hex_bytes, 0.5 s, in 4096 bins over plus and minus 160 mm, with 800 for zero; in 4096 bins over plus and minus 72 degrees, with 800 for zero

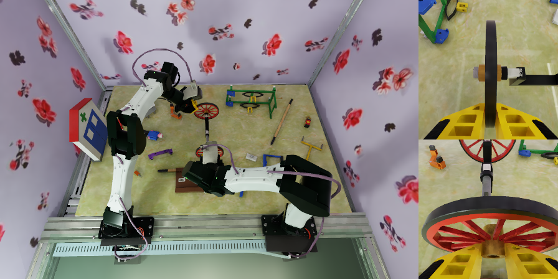R 1 749 361, -2 52 85, 100 -4 5, 21. L -62 714 578, 70 71 2, 4 0 -100, 8. Camera 847, 0 86 50, 100 0 0

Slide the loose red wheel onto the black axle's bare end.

7F67FA7FF80C8057FCFFF800800800800800800FFF
